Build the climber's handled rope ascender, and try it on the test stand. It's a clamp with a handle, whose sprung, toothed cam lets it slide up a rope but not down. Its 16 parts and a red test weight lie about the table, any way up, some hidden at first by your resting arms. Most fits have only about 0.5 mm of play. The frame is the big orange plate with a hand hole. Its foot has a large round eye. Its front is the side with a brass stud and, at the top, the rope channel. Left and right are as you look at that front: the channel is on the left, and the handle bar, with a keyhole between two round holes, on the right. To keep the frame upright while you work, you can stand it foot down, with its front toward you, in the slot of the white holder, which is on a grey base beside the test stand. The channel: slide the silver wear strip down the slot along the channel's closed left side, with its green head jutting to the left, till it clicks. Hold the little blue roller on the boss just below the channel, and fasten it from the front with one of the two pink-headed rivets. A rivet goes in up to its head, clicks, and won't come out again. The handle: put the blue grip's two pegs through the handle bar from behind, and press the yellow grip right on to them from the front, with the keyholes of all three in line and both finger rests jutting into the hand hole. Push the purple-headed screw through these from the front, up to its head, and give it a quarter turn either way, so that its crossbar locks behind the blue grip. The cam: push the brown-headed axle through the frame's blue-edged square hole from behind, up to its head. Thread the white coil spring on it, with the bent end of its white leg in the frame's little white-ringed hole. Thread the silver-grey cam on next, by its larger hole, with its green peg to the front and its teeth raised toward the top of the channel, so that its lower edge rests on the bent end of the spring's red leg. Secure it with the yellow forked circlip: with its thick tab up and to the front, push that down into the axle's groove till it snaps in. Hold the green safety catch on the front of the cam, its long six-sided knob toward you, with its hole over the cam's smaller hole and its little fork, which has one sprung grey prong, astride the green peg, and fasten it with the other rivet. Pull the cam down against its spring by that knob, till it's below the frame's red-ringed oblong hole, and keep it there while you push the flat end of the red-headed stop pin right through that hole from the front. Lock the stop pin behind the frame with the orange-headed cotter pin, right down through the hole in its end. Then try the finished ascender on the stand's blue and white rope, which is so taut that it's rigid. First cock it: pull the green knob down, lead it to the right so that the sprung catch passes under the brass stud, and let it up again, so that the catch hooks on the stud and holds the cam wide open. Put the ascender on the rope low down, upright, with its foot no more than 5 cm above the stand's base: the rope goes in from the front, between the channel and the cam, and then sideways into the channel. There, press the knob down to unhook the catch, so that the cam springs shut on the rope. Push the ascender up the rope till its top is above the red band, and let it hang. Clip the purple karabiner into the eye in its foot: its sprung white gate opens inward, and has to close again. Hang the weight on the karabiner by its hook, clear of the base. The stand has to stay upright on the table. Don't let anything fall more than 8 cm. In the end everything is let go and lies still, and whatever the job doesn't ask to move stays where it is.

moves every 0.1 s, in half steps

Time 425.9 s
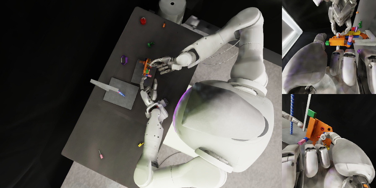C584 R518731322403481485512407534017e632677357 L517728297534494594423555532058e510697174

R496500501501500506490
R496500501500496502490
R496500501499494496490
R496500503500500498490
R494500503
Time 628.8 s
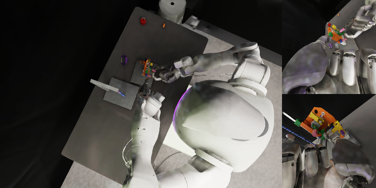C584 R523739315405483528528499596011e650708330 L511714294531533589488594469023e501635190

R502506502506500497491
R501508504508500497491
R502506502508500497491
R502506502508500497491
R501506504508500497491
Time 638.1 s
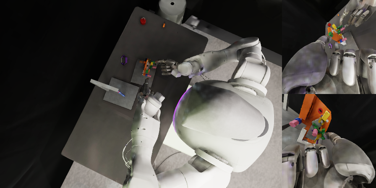C584 R526740327401498514505401515011e649704335 L511714294531533589488594469023e501635190

R498496498
hold
hold
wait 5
R500498500500500500524
R500498500500500500524
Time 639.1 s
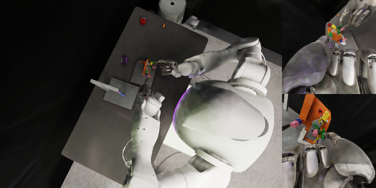C584 R526740327401498514505401515021e649704335 L511714294531533589488594469023e501635190

R500500502500500500517
hold
hold
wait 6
L498504498499496496500e498504498
L497516490495490489500e497510496
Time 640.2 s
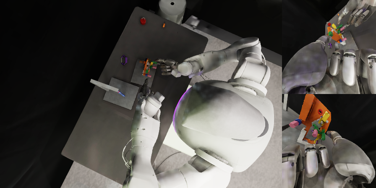C584 R526740327401497514505401515031e649704335 L511715293529533590491594468023e501636189

L497534477491484479500e495518489
L497550463488476468500e492526483
L498562451483468457500e491534479
L503568444480462451500e491540475
L514574439479460447500e494544471
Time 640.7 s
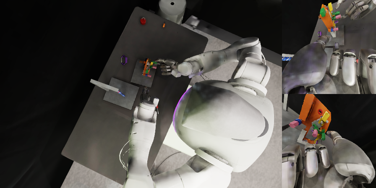C584 R526740327401497514505401515031e649704335 L511729283518537591530586459023e499643185

L521576434477458443500e496546469
L528574429476454438500e498546467
L535568430476454438500e500546466
L541562433476454438500e503546464
L542554439478456441500e506542467
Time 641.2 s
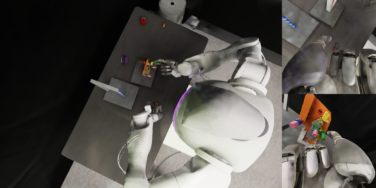C584 R526740327401497514505401515031e649704335 L520748264505551586585543470023e499655176

L540546445479458445500e508538467
L537538450480460451500e510532469
L534530458483466457500e510526473
L527522467488472466500e509520479
L517516476491480475500e506514483
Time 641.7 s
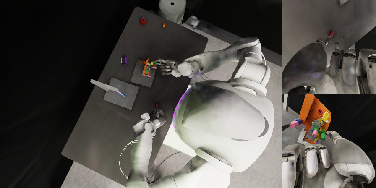C584 R526740327401497514505401515031e649704335 L530758252502563577600496501023e501663168

L510508487494488485500e503510490
L504502497499496496500e503502496
hold
hold
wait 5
L499508506
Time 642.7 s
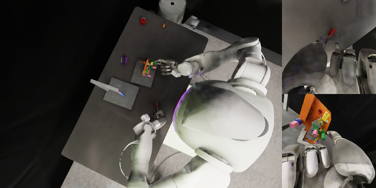C584 R526740327401497514505401515031e649704335 L531759251502565576600492505023e502665168

L499516510500500498500
L499516510
L501514510
L501512510498498500500e493500525
L499510508e493496523
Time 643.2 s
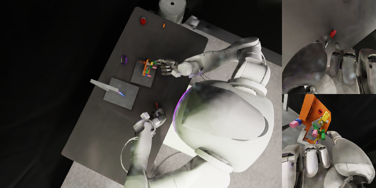C584 R526740327401497514505401515031e649704335 L531762253502565576599491505023e500666172

L497508508
L499508506
L501508506
L499508506
L499508506
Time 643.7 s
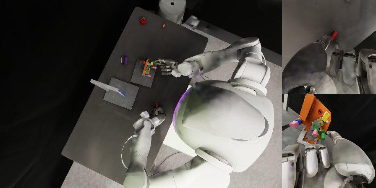C584 R526740327401497514505401515031e649704335 L530765255502565576599491506023e499667175

L499506506
L499506504
L499506504
L499504504
L499504504
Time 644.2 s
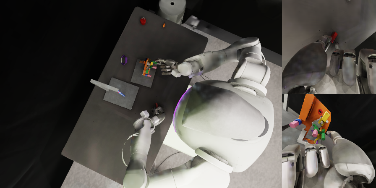C584 R526740327401497514505401515031e649704335 L530766256502565576599491505023e499669177

L499504504
L501504504
L501506504
L499506504
L499506504
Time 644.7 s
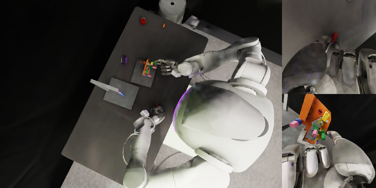C584 R526740327401497514505401515031e649704335 L530768257502565576599491506023e499670178

L499506504
L500504502
hold
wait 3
L497500504501502496500
L497498506
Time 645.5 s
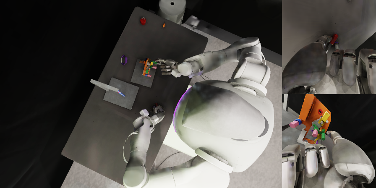C584 R526740327401497514505401515031e649704335 L530768258503565576599490505023e499670180

L499498504500502498500
L500500502
L500502500
L500504500
hold
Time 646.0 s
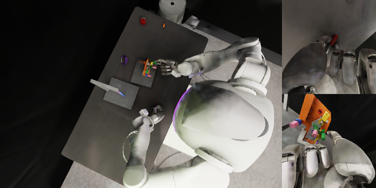C584 R526740327401497514505401515031e649704335 L530769258504565576599489504023e499671180

hold
L500502500e503510492
L500504500e503510492
L500504498
hold
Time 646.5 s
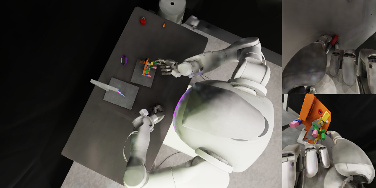C584 R526740327401497514505401515031e649704335 L530769258504565576599489504023e499672179

hold
hold
L500500500500502500476
L500498500500502500476
L500498500500500498491
L500500500500500498491
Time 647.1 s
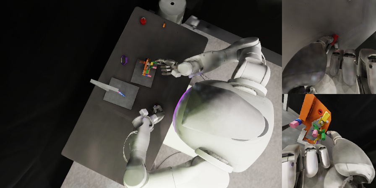C584 R526740327401497514505401515031e649704335 L530769258505565576599488503011e499672180

L500502500500500500491
L500504500
L500504500
L498504500
L498504500
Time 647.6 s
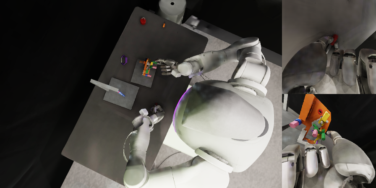C584 R526740327401497514505401515031e649704335 L530769258505564576599488503011e499673180

L498504498
L500500500
hold
hold
hold
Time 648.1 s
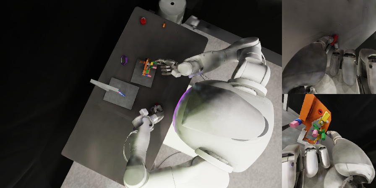C584 R526740327401497514505401515031e649704335 L530769258505565576599488503011e499672180

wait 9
L500478500
L500456500
L498446502
L498446500
L500470500
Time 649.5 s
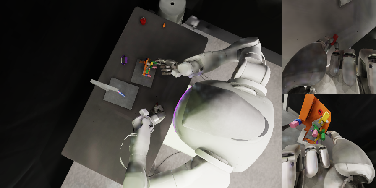C584 R526740327401497514505401515031e649704335 L530759258505565576599489503011e499666176

L500492502
hold
hold
R512500504500500500509 L501496506509506505491
R524502505500500500509 L498492512516512514491
R522504505500500500505 L498494512513510512491
